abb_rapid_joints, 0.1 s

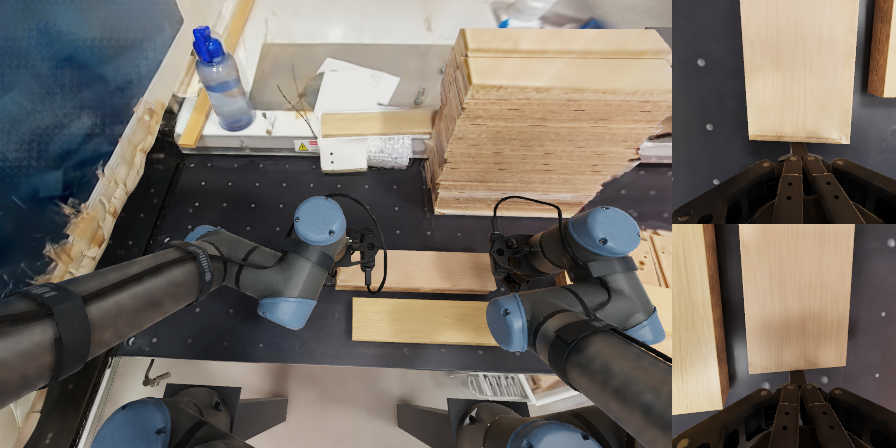R joints -78 -81 -148 -32 91 -79, 349 -360 46, 15 5 -99, 99 0 15, 0. L joints -111 -93 -136 -32 91 68, 348 34 49, 15 -4 -99, -99 -1 -15, 0. Camera 78 4 742, 48 4 -87, 5 -100 -1
T_ROB_R: MoveAbsJ [-78.2,-80.6,-148.3,-32.1,91.1,-79.2], vmax, fine, tool0;
T_ROB_R: g_MoveTo 0.3;
T_ROB_L: MoveAbsJ [-110.7,-93.1,-135.9,-32.0,91.1,68.1], vmax, fine, tool0;
T_ROB_L: g_MoveTo 0.0;

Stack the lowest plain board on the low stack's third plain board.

T_ROB_R: MoveAbsJ [-77.5,-80.5,-148.5,-31.7,91.5,-78.7], vmax, fine, tool0;
T_ROB_R: g_MoveTo 0.1;
T_ROB_L: MoveAbsJ [-110.7,-92.8,-136.1,-31.7,90.6,68.2], vmax, fine, tool0;
